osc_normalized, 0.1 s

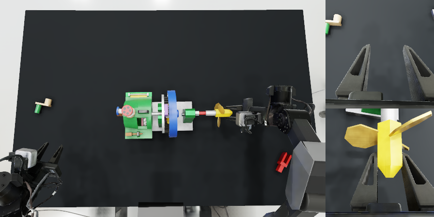R 414 -222 96, 16 77 -62, 96 2 27, 26. L 297 340 190, 78 -13 -62, -15 -99 1, 39. Camera 325 3 853, 14 0 -99, 0 -100 0

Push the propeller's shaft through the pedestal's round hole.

[0.001, 0.007, -0.001, 0.000, 0.000, 0.000, 1.00, 0.000, 0.000, 0.000, 0.000, 0.000, 0.000, 0.18]
